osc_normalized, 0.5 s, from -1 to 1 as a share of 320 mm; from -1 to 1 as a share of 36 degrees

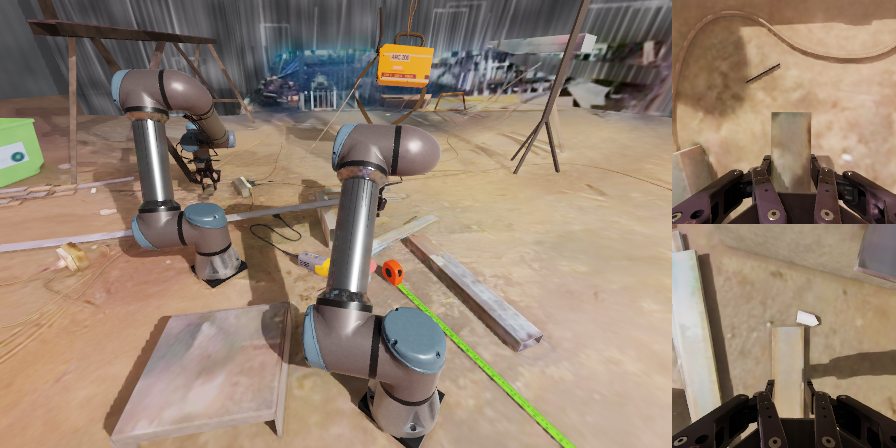R 621 121 54, 0 0 -100, 41 91 0, 41. L 285 895 65, 0 0 -100, -79 62 0, 50. Camera -363 -475 670, 66 55 -51, 64 -77 0

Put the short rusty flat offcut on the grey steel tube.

[0.001, 0.002, -0.056, -0.009, 0.005, 0.000, -0.59, 0.000, 0.000, 0.000, 0.000, 0.000, 0.000, 0.78]
